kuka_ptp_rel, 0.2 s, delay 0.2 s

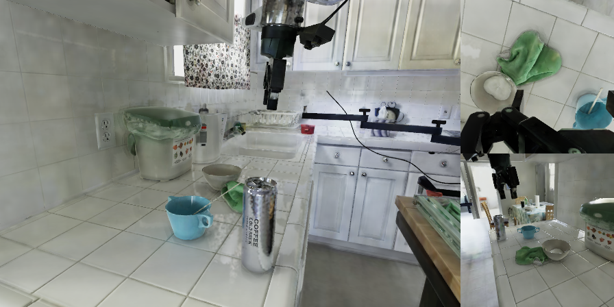R joints 3 -11 -1 -134 -3 128 -13, 500 10 266, 9 -4 -100, -28 96 -7, 84. Camera 405 607 301, 29 -93 -24, -95 -31 2

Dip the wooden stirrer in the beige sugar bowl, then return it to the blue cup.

PTP_REL {A1 1.55, A2 4.42, A3 1.19, A4 0.07, A5 2.52, A6 6.16, A7 -1.72}
